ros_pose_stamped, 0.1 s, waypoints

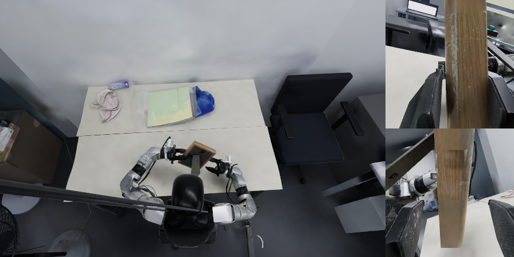R 253 -88 164, 19 90 40, 95 -6 -31, 52. L 277 14 220, -4 -100 7, -95 6 31, 28. Camera -120 -19 1192, 49 1 -87, 2 -100 0
right_pose: {position: {x: 0.2529, y: -0.0880, z: 0.1642}, orientation: {x: -0.477, y: -0.267, z: -0.550, w: 0.632}}
right_gripper: {position: 0.0516}
left_pose: {position: {x: 0.2769, y: 0.0144, z: 0.2204}, orientation: {x: 0.543, y: -0.414, z: 0.416, w: 0.600}}
left_gripper: {position: 0.0278}

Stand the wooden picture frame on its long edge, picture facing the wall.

right_pose: {position: {x: 0.2533, y: -0.0985, z: 0.1574}, orientation: {x: -0.474, y: -0.268, z: -0.555, w: 0.628}}
right_gripper: {position: 0.0121}
left_pose: {position: {x: 0.2802, y: 0.0152, z: 0.2145}, orientation: {x: 0.557, y: -0.426, z: 0.415, w: 0.579}}
left_gripper: {position: 0.0000}
